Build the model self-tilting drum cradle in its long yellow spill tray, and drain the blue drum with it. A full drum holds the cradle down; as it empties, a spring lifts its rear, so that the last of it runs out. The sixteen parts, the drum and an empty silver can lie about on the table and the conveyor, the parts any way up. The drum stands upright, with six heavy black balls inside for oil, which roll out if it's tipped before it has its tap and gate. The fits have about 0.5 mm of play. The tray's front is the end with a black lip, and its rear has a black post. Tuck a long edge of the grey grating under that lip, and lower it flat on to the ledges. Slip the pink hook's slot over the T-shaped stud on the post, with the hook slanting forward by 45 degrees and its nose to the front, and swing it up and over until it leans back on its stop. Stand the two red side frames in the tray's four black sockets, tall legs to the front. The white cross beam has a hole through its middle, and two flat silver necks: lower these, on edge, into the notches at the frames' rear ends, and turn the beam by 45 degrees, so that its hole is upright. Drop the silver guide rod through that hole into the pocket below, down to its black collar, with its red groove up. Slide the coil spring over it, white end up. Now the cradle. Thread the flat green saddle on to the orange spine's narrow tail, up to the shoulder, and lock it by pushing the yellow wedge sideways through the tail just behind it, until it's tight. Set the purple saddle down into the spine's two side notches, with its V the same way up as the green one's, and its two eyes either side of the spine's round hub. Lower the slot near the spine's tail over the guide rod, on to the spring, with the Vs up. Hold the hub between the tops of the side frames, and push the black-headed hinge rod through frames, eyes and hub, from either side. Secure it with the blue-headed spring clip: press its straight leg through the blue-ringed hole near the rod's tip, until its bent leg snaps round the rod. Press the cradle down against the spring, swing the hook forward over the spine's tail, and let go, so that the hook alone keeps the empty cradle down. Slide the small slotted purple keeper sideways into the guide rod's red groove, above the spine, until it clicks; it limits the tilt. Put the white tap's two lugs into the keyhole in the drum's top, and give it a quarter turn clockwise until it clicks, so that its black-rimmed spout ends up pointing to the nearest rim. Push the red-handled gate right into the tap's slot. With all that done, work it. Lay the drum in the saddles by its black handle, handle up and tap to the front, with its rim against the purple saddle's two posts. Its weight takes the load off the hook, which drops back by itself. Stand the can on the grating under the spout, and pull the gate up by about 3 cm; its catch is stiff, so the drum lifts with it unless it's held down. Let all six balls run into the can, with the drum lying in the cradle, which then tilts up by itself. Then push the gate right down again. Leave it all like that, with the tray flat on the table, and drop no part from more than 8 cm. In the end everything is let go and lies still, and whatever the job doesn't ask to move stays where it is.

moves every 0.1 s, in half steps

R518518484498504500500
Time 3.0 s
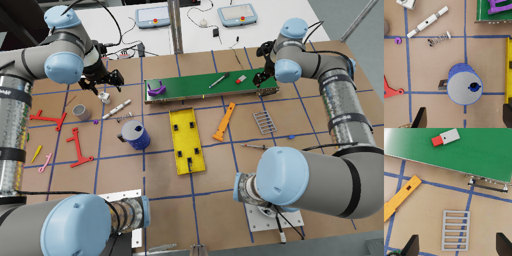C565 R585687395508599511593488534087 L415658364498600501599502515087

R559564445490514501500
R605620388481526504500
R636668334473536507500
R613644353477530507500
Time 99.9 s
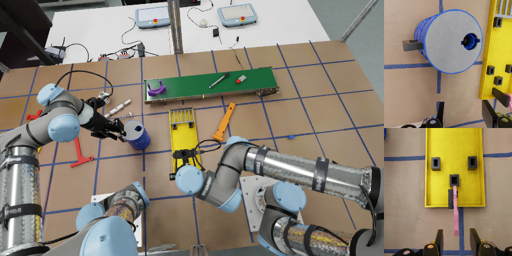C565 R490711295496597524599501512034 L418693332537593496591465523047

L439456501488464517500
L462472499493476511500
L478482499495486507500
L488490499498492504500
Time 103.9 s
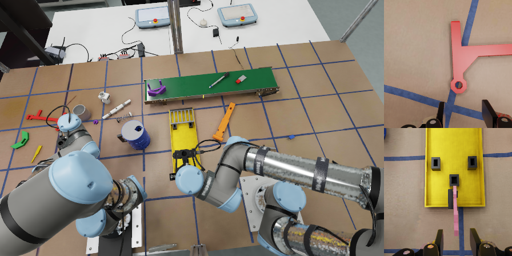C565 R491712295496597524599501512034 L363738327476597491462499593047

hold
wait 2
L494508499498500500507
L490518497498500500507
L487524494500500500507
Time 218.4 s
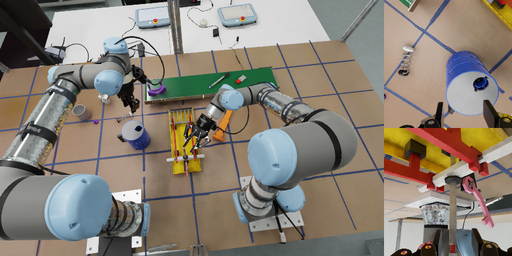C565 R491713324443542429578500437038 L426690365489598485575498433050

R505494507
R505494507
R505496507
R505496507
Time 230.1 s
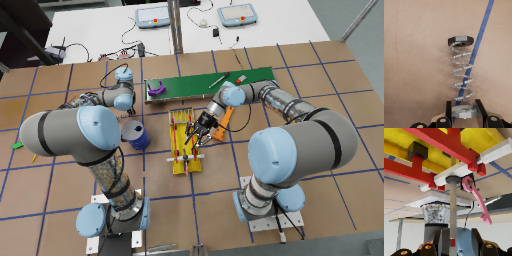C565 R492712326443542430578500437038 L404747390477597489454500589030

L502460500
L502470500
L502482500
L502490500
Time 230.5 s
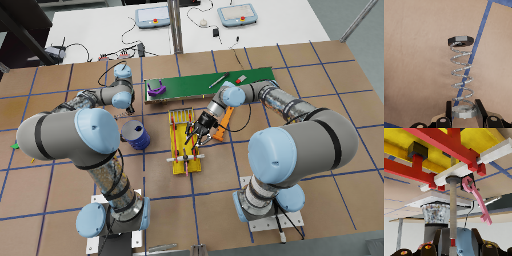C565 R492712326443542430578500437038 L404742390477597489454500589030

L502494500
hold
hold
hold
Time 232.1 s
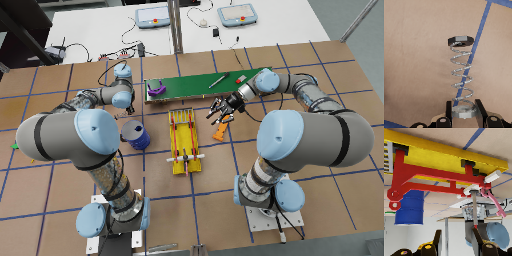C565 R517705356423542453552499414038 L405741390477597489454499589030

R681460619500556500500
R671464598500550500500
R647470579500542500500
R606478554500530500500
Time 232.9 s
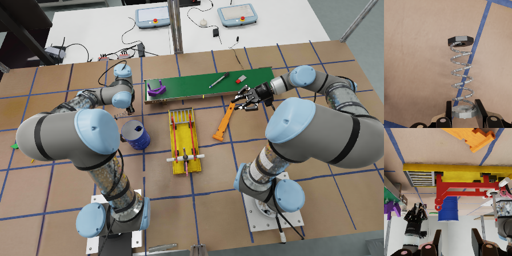C565 R546699374412542478523499403038 L405742390477597489454499589030

R504498502
hold
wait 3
L502498500500502502490
L508492503496508500490
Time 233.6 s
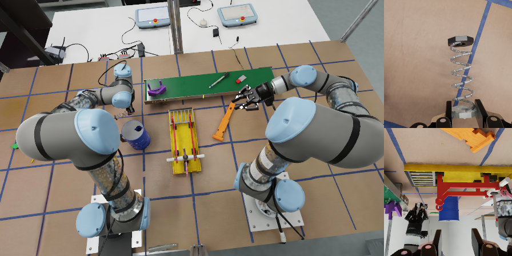C565 R547699374412542479523499403038 L405741390477597489454499589030

L516484504490516499490
L530470506484526496490
L541456507477536493490
L554440505471546490490
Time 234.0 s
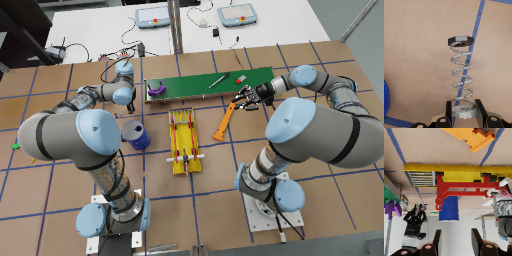C565 R547699374412542479523499403038 L407739391477596485463505593030

L564424502463554487490
L575408495460562485490
L582394488454568482490
L587378481450572478490
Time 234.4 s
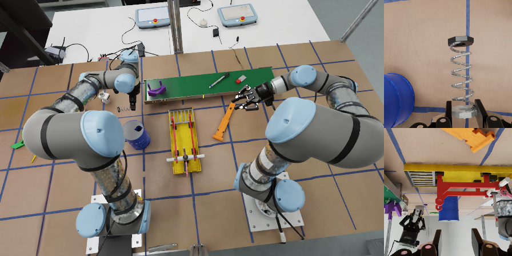C565 R547699374412542479523499403038 L415728390477594475488523597030

L590366471449576475490
L592354459447578473490
L591344449445578471490
L588338440445576471490
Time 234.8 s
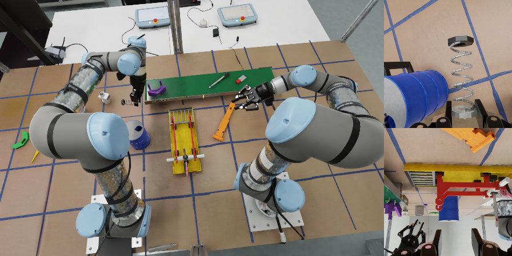C565 R547699374412542479523499403038 L426712386477589462521543588030

L585334432447574471490
L580334427447570469490
L572340424451564470490
L564350423453558472490
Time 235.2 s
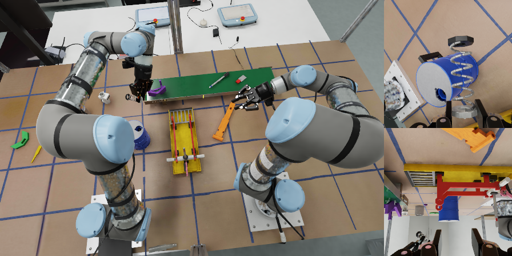C565 R547699374412542479523499403038 L436692378474583450551556566030

L554362426459550475490
L545380433465542477490
L535402444470534482490
L525428459479524487490
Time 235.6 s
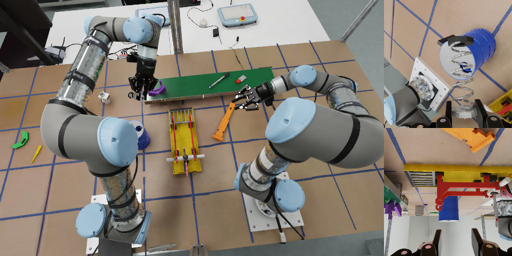C565 R547699374412542479523499403038 L441677370472577442567559546030

L517454474487516492490
L512474485493510495490
L507486493496504498490
L504494497
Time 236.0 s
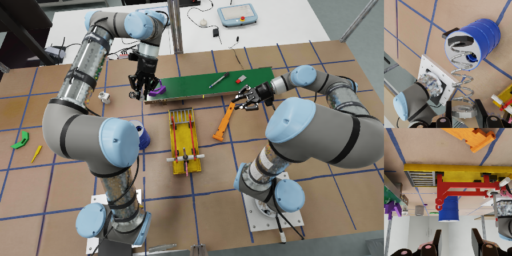C565 R547699374412542479523499403038 L443673367470575440570559539030

L502496498
hold
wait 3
L506502497498504498490
L522508485491512493490
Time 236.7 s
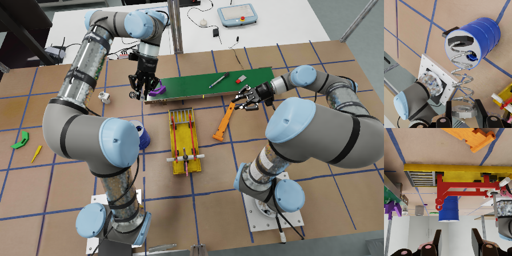C565 R547699374412542479523499403038 L443673367471575440571559539030

L544514467478524485490
L572522442465538477490
L597526419449552470490
L618528396436562464490
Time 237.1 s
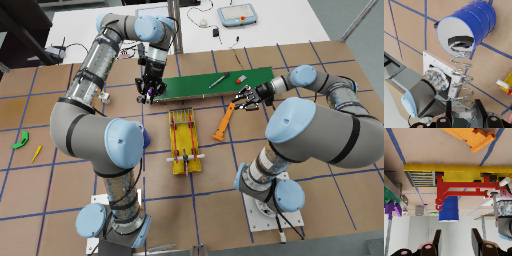C565 R547699374412542479523499403038 L451675361468569435580556521030

L630528377425570458490
L636524362415572453490
L635520354409572452490
L630514349407568452490
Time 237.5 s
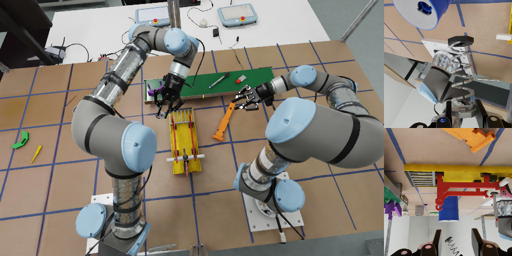C565 R547699374412542479523499403038 L467678345458552426589540478030

L621508352409562456490
L608504360414554461490
L592500376422544466490
L573498396435534474490
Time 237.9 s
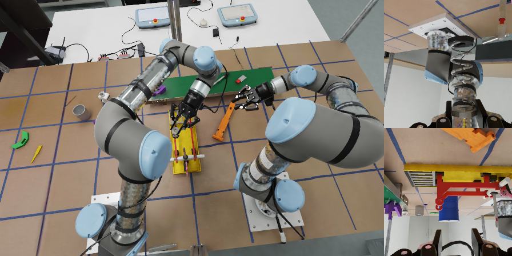C565 R547699374412542479523499403038 L481679328447532422584511448030

L552496424452524482490
L532498450469516488490
L518498472481508494490
L510500485490504497490
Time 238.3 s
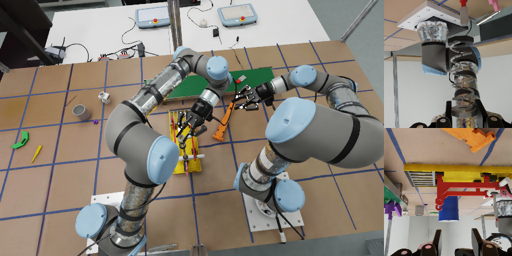C565 R547699374412542479523499403038 L486678321443523422580497440030

L505500493
hold
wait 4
R512500501
R524500503
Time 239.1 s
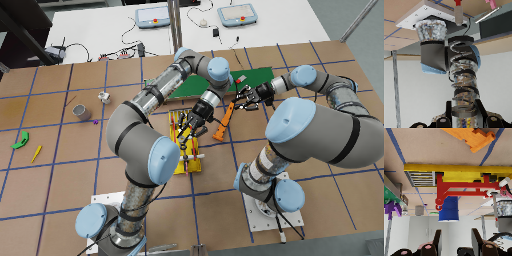C565 R547699374412542479523499403038 L486678320442522421580496440030

R536500504
R544500505
R548500506
R550500506
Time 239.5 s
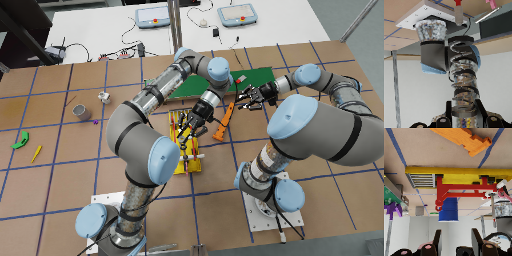C565 R552699374412542479523499403038 L486678320442522421580496440030

R550500506
R544500505
R542500505
R538500505
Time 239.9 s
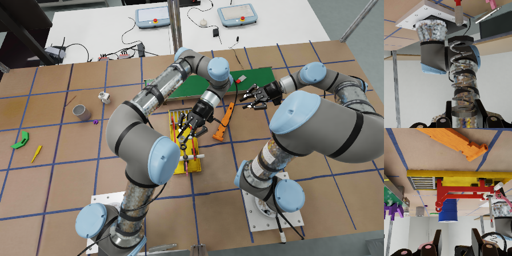C565 R557699375412542479523499403038 L486678320442522421580496440030

R536500504
R534500504
R530502504
R528502503
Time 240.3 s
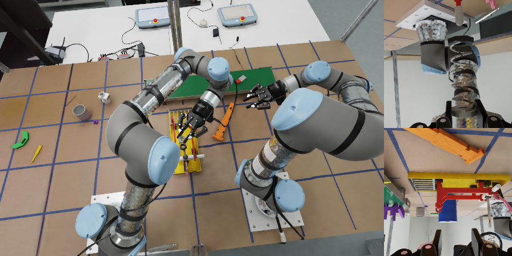C565 R561699375412542479523499403038 L486678320442522421580496440030

R526502503
R522500503
R520500502
R518500502
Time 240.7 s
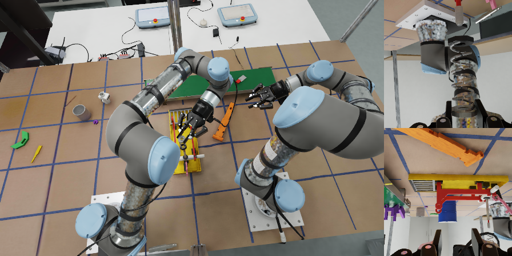C565 R564699376412542479523499403038 L486678320442522421580496440030

R518500504
R516500504
R514500504
R512500501
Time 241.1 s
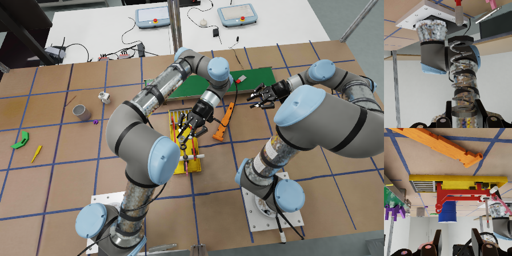C565 R565699376412542479523499403038 L486678320442522421580496440030

R512500501
R510500501
R510500501
R510500503
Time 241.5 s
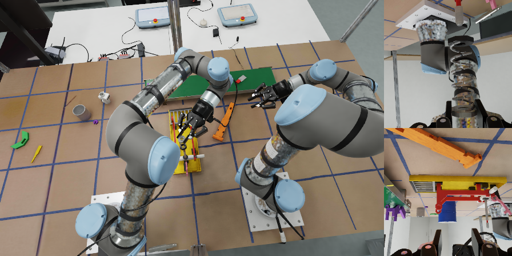C565 R567699376412542479523499403038 L486678320442522421580496440030

R510500503
R510502503
R510502501
R510502501
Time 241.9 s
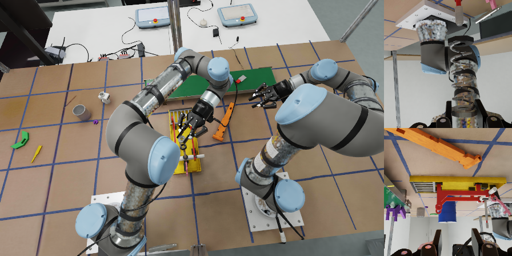C565 R568699376412542479523499403038 L486678320442522421580496440030

R510500501
R510500501
R508500503
R506500503
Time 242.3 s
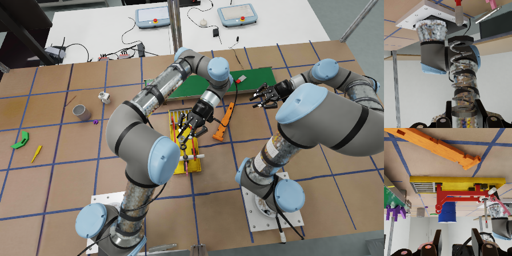C565 R569699376412542479523499403038 L486678320442522421580496440030

hold
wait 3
L500512500
L502524500498502502490
L502534502
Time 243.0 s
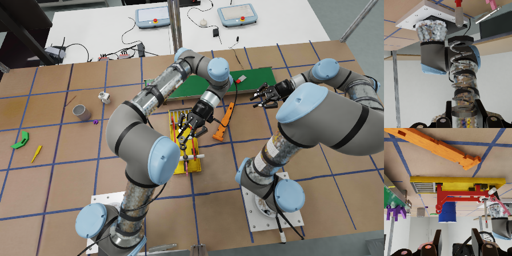C565 R569699376412542479523499403038 L486679320442522421580496440030

L502534502
L502530500
L502532500
L502536498
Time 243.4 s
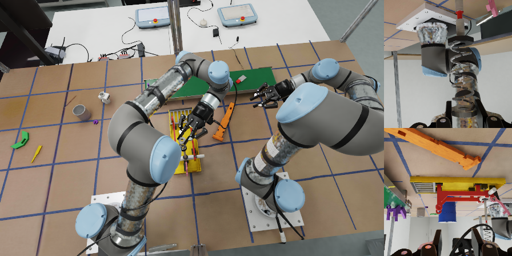C565 R569699376412542479523499403038 L486683320442521422580496440030

L502542498
L502548498
L502540498
L502542498
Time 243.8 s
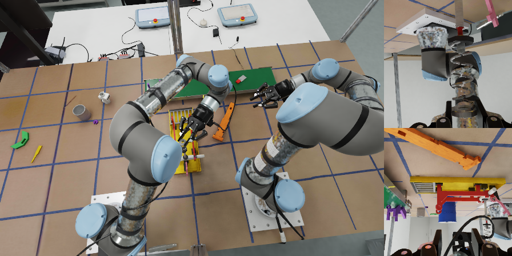C565 R569699376412542479523499403038 L486688320442521422580496440030

L502544498
L502536498
L500540498
L500542498
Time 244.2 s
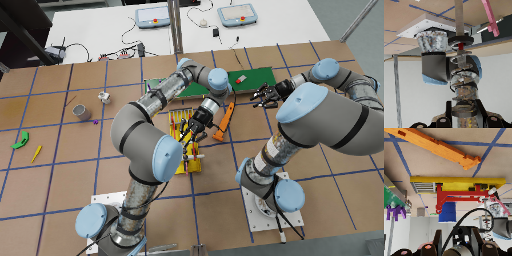C565 R569699376412542479523499403038 L486692320442521422580496439030

L500536498
L502540498
L502542498
L502536498
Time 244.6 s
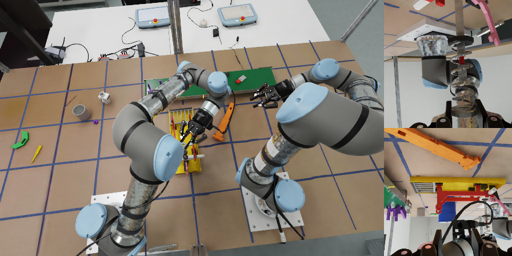C565 R569699376412542479523499403038 L486696320441521422580496439030

L502538498
L502538498
L500532498
L500528498
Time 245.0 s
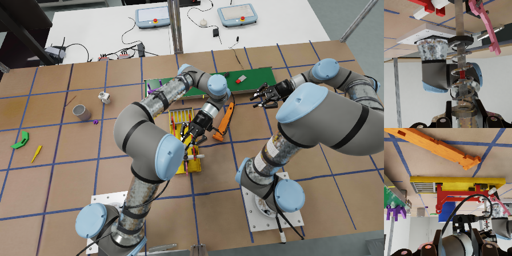C565 R569699376412542479523499403038 L486700320441521422579496439030

L500524498
L500524498
L502524498
L502526498
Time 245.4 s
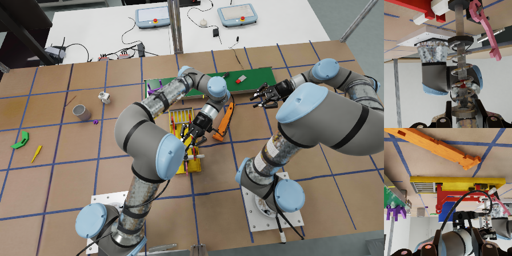C565 R569699376412542479523499403038 L486702320441521422579496439030

L502526498
L502526498
L502524498
L500524498
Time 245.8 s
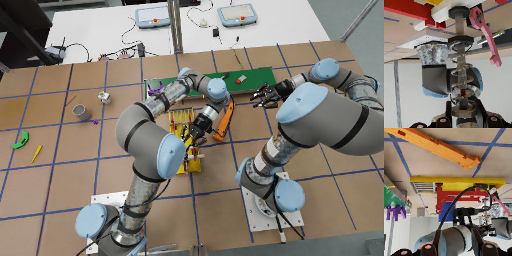C565 R569699376412542479523499403038 L486705319441521422579496439030

L500522498
L500520498
L500520498
L502518498
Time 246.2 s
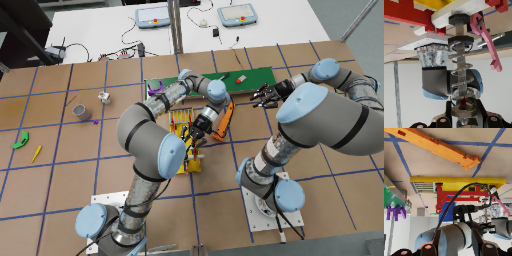C565 R569699376412542479523499403038 L486708319441521422579496439030

L502516498
L502514500
L502514500
L502512500
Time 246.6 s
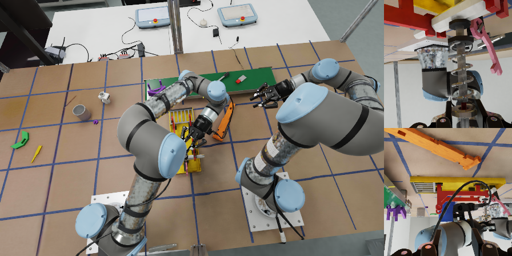C565 R569699376412542479523499403038 L486709319441521422579496439030

L500512498
L500512498
L500512498
L500512498
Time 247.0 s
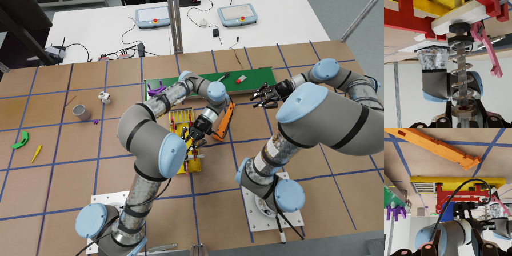C565 R569699376412542479523499403038 L486710319441521422579496439030

L502512498
L502512498
L502512500
L502512498
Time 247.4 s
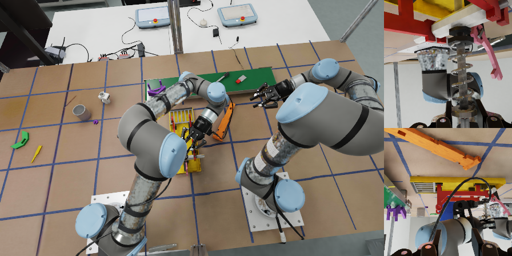C565 R569699376412542479523499403038 L486711319441521422579496439030

L500512500
L500510498
L500508498
L500506500
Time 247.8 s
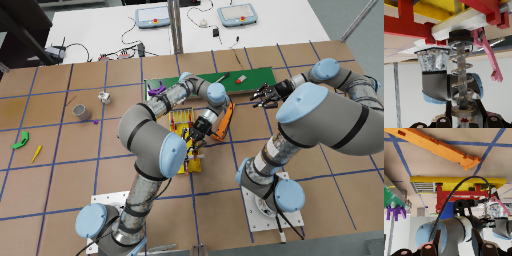C565 R569699376412542479523499403038 L486712319441521422579496439030

L500504500
L502504500
hold
hold
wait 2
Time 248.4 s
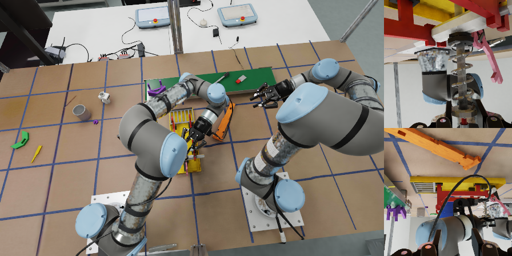C565 R569699376412542479523499403038 L487713319441521422579496439030

hold
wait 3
L498500500500500500528
L498500500500500500528
L498500500500500500528
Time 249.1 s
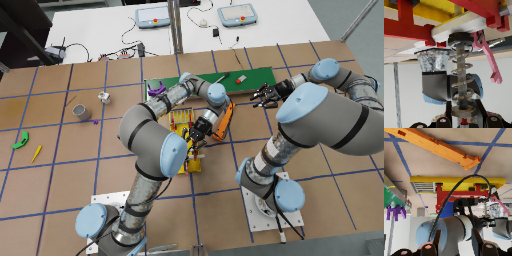C565 R569699376412542479523499403038 L487713319441521422579496439031

L498500500500500500528
L498500500500500500525
L500498500500500500508
hold
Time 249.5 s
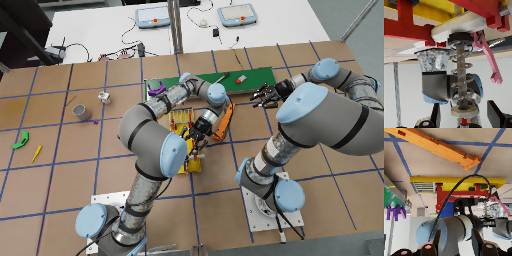C565 R569699376412542479523499403038 L487712319441521422579496439058

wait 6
L503500506
L507498511
L510498513
L512500516
L512500516
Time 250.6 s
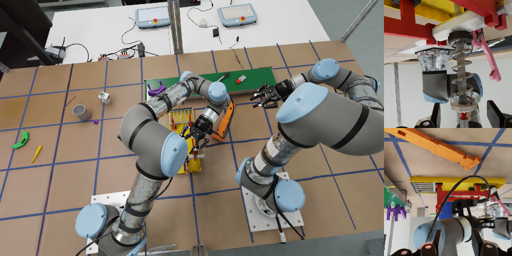C565 R569699376412542479523499403038 L488712320441521422579496439057

L512500516
L512500514
L511500511
L511500511
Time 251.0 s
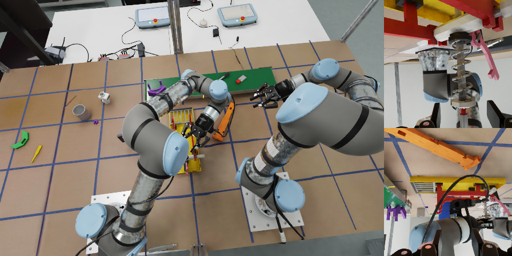C565 R569699376412542479523499403038 L489711323441521422579496439057

L509500509
L509500507
L509500507
L507502505
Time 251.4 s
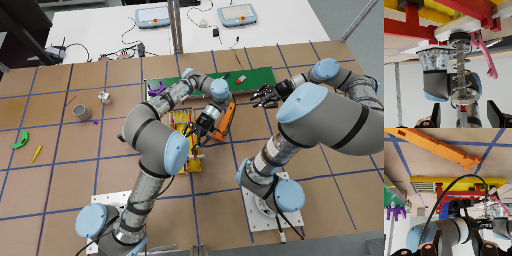C565 R569699376412542479523499403038 L490711324441521422579496439057

L507502505
L507502505
L505502505
L505502505
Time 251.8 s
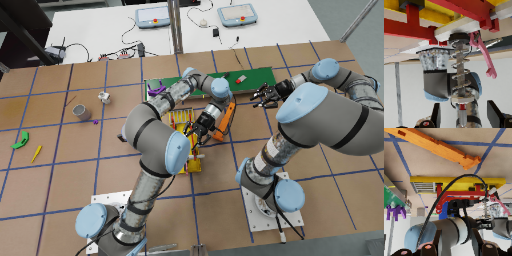C565 R569699376412542479523499403038 L491711325441521422579496439057

L505502505
L505502505
L505502505
L507502505
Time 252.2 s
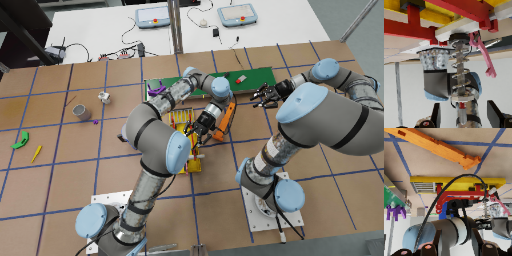C565 R569699376412542479523499403038 L491710325441521422579496439057

L507502505
L506502503
L504502500
hold
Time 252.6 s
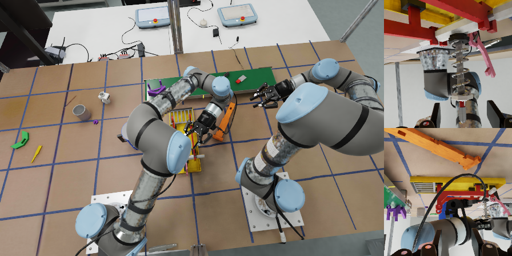C565 R569699376412542479523499403038 L492710326441521422579496439057

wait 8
L500500502
L497500506499500494500
L496502514498500488500
L493504523497500477500
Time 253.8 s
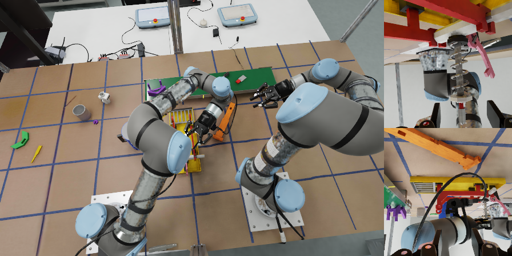C565 R569699376412542479523499403038 L492711326442522422579494439057

L490504533496500467500
L487502543495500457500
L483502552494502449500
L480504560493502441500
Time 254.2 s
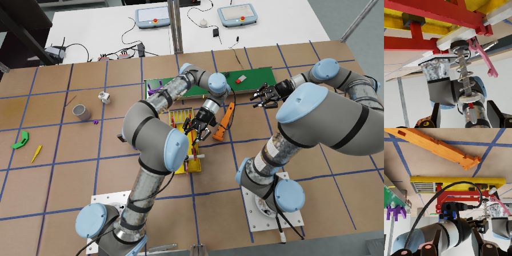C565 R569699376412542479523499403038 L491712331446529421577480439057

L477504570494506433500
L474502579495508427500
L471500587497512423500
L468498595500516419500
